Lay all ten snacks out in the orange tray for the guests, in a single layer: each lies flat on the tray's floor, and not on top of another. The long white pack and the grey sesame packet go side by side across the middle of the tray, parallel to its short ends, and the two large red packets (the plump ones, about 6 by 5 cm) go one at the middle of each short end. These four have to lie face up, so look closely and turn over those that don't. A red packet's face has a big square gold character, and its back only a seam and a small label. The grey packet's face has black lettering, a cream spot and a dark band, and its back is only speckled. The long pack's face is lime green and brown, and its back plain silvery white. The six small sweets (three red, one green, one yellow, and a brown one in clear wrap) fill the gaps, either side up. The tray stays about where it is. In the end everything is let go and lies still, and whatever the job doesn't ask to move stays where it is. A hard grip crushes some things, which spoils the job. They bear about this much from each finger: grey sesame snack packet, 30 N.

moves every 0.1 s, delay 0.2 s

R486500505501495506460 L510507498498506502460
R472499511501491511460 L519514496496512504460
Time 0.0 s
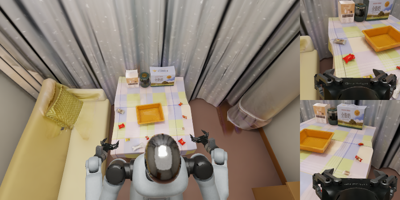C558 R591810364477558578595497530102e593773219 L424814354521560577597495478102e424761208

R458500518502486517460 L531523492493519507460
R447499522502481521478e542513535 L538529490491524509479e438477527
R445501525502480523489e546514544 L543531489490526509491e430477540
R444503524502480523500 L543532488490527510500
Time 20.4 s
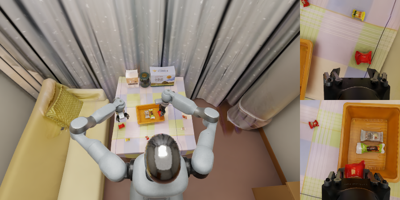C558 R521831417486599499483499599046e599744360 L433840400499600500406499465074e388723336

R494546508 L497502496
R501543500 L502500500
R500535499
R499524499
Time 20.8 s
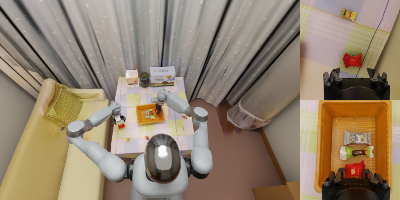C558 R515848426485599500488498599046e585750364 L427844397499600500407499463074e384724332

R499518499
R499509500500500499514
R499504500500500499509
R499500500500500500506
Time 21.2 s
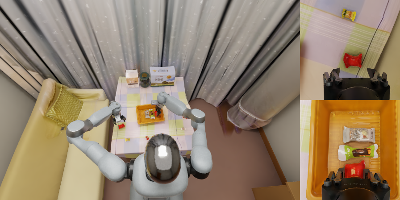C558 R516855426486599500488498599047e583754363 L427844397499600500407499463074e384724332

hold
hold
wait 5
R499483500 L501511498500497500500
R499466500 L502523495500495499500
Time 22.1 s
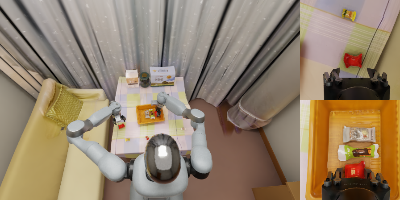C558 R515855426486599500488498599054e583753363 L427844397499600500407499463074e385725332

R498444500501498502507 L501527493499495500500
R498432496501497504507 L499524494499495501500
R494429484502491511505 L501517496500496500500
R489432472503484518500 L500513496
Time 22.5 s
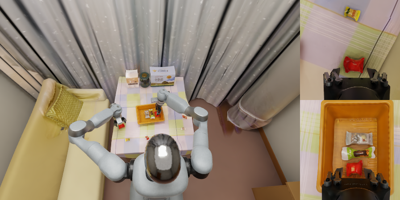C558 R515836425484599499486499599059e591747363 L428853396499600500410499456074e386728333

R489438461503480522500 L499506498500499500460
R487439458504479524500 L499502499499499500460
R488443457504480524500e541497474 L499500500500500500467
R489446458504480524500e533498477 L499500500500500500480
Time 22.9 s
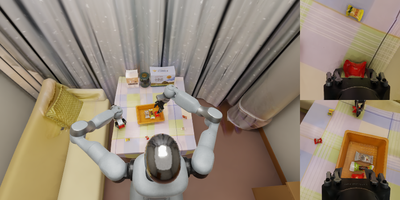C558 R510812414459591496466489593060e606742358 L429856395500600500411500454058e386730334

R492458468503484518500 L499500499500500500480
R494469477502489513500 L499500499500500500481
R497486487501494506500 L499487499
R501497497 L499473499
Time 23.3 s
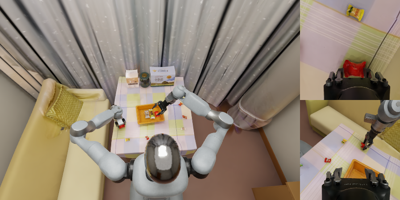C558 R505791398435574485448471580060e618741350 L429856395500600500411500454050e386729333

Re502490501 L501468502
Re503488501 L502470502e493496491
R502501501 L502483500e495501494
L502495500
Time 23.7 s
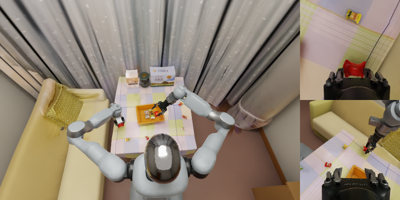C558 R505790396434573484447470579060e620740349 L428846395499600500411499454050e384726331

L501501498
hold
hold
hold
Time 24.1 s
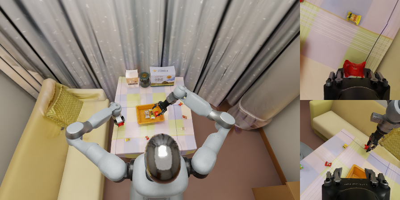C558 R505790397434574484447470579060e620739349 L428844395500600500411500454050e383726329

hold
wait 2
L510494500504500494490
L520489500508501488490
L529482498512502481490
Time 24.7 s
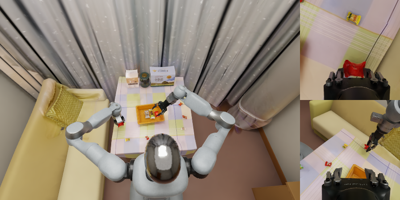C558 R505790397434574484447470580060e620739349 L430843395503600503411504455050e381726326

L539478497515503475490
Re502491500 L541476495517503474490
Re502489501 L542476495517503474490
L543475495516503473490
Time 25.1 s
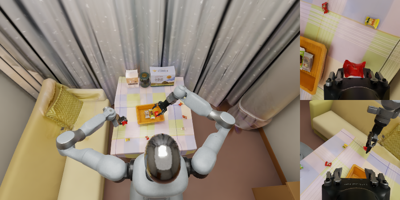C558 R505790396434573484447470580060e620738349 L444835396535591524417542463050e373726311

L540476495516503474490
L539477496517502474490e496510482
L539479495516502474490e499514493
L538478495516503474490
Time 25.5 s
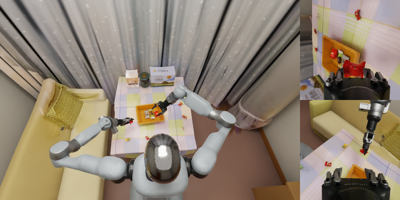C558 R505790397434574484447470580060e620736349 L462824396567561542440578482050e370729300

Re502490501 L538478498516503474490
Re502489501 L537481497516502474490
L537481497516502474490
L535483497515502476490
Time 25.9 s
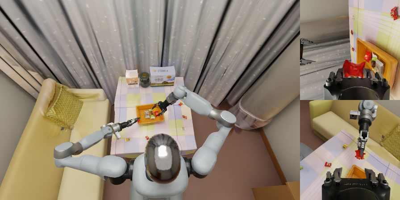C558 R505790397434574484447470579060e621735350 L480812395585517550476597507050e373738304

L533483499515502477490
R491509497 L525487500512501482490e524543517
R483518496 L518492501509501487490e521535510
R477526492 L506497503505500494490
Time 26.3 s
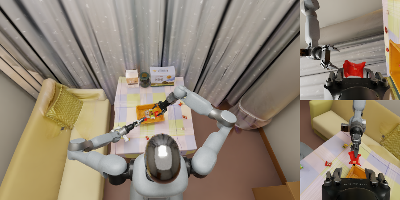C558 R504791397434573485448470580060e620735350 L495804393586478546509595528050e380752314

R476527491 L502501503
R480523492 L498501502
R483519494
R488514496
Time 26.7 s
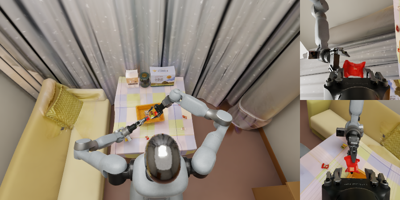C558 R496800394434573484447470580060e616738352 L496803394585472545514594532050e384759316

R491511497
R496506499500501500460
R498503499500501500460
R500501499500500500464
